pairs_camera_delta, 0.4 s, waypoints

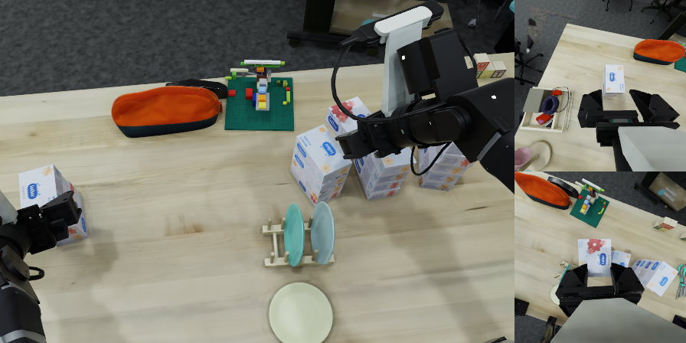R 178 -64 683, -27 0 96, 87 -42 24, 55. L -367 62 654, -26 -29 92, 94 -31 16, 80. Camera 768, 0 -49 -87

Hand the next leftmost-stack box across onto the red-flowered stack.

R: position x=-29 y=+8 z=+8 rotation rx=-0.1 ry=-0.4 rz=-0.9 grip=-13 | L: position x=-2 y=+1 z=+24 rotation rx=+0.5 ry=-0.3 rz=+0.8 grip=+1
